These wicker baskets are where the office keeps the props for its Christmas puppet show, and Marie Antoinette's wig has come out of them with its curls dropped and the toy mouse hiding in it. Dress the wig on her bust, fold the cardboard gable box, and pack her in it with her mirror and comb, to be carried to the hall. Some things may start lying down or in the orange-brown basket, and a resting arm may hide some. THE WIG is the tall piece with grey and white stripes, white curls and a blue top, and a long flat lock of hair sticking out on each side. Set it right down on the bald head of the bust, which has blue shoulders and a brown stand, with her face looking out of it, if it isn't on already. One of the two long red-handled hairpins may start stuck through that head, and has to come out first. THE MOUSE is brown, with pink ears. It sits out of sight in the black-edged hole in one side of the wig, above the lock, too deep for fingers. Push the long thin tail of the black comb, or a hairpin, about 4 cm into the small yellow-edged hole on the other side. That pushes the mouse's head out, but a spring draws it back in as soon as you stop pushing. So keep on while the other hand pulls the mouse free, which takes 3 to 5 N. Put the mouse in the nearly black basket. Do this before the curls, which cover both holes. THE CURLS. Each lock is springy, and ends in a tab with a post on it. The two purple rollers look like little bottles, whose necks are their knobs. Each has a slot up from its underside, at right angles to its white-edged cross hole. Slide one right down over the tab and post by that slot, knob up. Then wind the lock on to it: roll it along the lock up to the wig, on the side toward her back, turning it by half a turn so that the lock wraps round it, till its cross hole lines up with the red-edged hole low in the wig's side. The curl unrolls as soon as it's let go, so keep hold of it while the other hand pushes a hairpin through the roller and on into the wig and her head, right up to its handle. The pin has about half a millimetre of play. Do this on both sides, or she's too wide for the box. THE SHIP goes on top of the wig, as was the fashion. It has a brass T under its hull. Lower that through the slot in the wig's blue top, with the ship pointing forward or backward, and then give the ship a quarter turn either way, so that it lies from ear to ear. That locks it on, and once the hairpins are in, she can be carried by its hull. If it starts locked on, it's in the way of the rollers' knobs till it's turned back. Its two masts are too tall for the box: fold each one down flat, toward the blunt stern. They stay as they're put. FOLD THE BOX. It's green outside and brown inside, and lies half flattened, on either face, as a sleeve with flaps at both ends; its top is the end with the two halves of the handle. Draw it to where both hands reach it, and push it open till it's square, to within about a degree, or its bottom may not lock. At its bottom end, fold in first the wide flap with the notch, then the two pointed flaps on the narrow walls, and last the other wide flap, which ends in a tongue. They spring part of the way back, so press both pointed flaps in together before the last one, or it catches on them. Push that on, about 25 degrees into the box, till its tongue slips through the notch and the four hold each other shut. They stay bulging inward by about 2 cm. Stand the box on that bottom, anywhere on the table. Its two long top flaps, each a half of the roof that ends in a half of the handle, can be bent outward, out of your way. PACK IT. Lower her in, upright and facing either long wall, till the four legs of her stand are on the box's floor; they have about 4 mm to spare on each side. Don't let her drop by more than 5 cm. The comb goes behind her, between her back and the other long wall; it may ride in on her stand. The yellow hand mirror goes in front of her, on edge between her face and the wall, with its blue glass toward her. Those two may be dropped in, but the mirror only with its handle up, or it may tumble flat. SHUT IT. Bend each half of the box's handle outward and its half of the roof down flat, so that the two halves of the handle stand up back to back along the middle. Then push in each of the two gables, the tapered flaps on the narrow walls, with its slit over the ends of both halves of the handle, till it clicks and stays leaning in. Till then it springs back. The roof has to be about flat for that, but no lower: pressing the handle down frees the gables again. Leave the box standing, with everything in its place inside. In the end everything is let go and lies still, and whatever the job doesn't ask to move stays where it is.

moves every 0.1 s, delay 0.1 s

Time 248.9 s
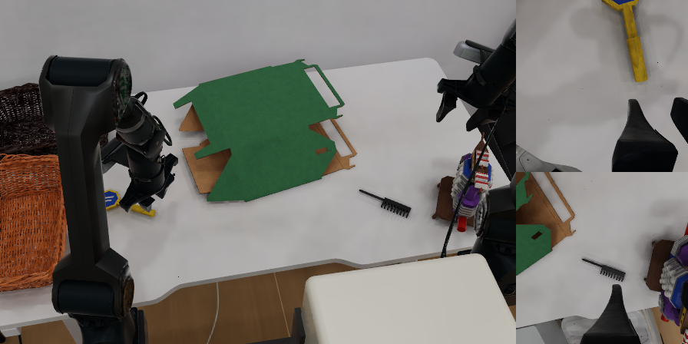C551 R597700442474596514595527487055 L449737420490599512560496580035

R471498522502491516507 L505488499506518501500
R468501524502491518507 L506487498506520501500
R473501521502492515500 L505488498506517501500
R470502522502492516500 L506488498506518501500
R468504524503492517500 L507487497507519501500
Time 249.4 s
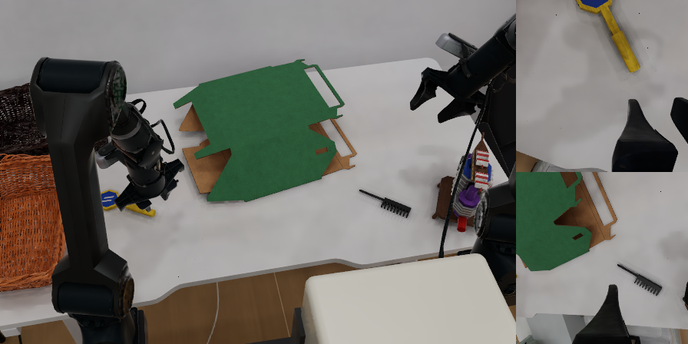C551 R587702451454588512588547496061 L451733417493598520578493563035

R472503521502493515500 L506488499506516500500
R471506522503493516506 L506487498506517500500
R469508523503493518506 L506487498507518501500
R472507521504493517500 L505488498507515500500
R471510522504494517500 L504488498507514500500
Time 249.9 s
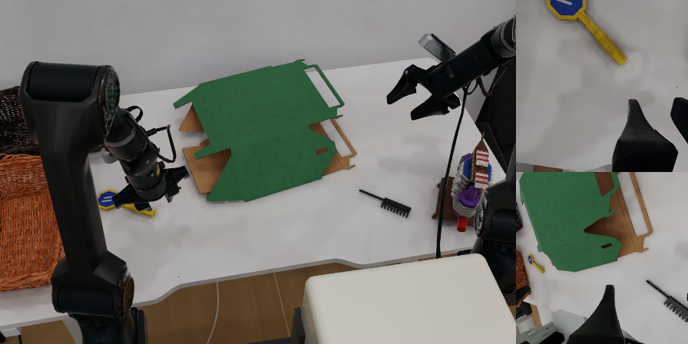C551 R576708459436576510577564503066 L454730415498596527590490542035

R471513523505494517500 L504487498507515500500
R470515524505495517500 L504487498507516501500
R471519523505495517506 L503487498508516501500
R472521522505496516506 L503487498508516501500
R472522522505497516500 L504486497508516501500
